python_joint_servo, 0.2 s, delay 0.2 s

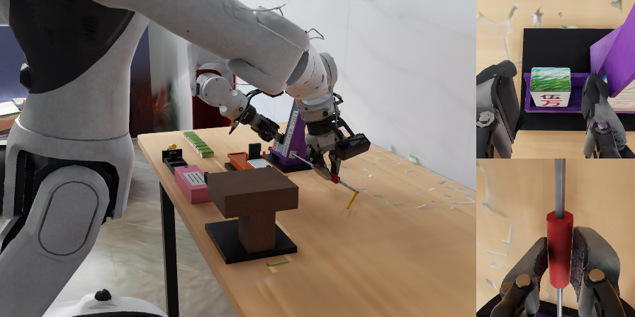R joints -21 -70 5 -70 127 32 -67, 499 -100 49, 25 -6 -97, -97 -3 -25, 18. L joints -11 -82 68 -96 -86 21 55, 489 173 73, 80 3 -60, 4 -100 0, 49. Camera -75 -1043 442, 33 89 -31, 94 -34 0
right.servo_j([-0.370, -1.227, 0.087, -1.214, 2.214, 0.559, -1.170])
right.gripper.move(0.018)
left.servo_j([-0.190, -1.436, 1.184, -1.679, -1.498, 0.372, 0.954])
left.gripper.move(0.049)

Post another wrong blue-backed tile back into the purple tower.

right.gripper.move(0.005)
left.servo_j([-0.190, -1.437, 1.186, -1.680, -1.498, 0.371, 0.954])
left.gripper.move(0.007)
